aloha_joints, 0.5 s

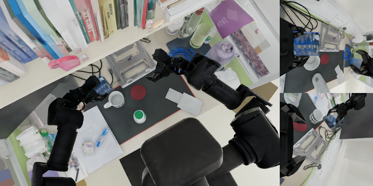R joints 2 -31 15 -122 -13 55 26, 432 -142 174, 53 54 -66, 71 -71 -2, 107. L joints -27 40 -46 -96 3 32 -55, 455 116 132, 12 -60 -79, -99 -13 -5, 68. Camera 168 48 1154, 17 -9 -98, -48 -88 0
[-0.479, 0.693, -0.803, -1.670, 0.048, 0.560, -0.968, 0.64, 0.038, -0.547, 0.266, -2.137, -0.235, 0.964, 0.461, 1.00]

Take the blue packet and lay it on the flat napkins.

[-0.523, 0.609, -0.858, -1.675, 0.034, 0.523, -1.020, 0.27, -0.080, -0.626, 0.379, -2.100, -0.226, 0.920, 0.599, 1.00]
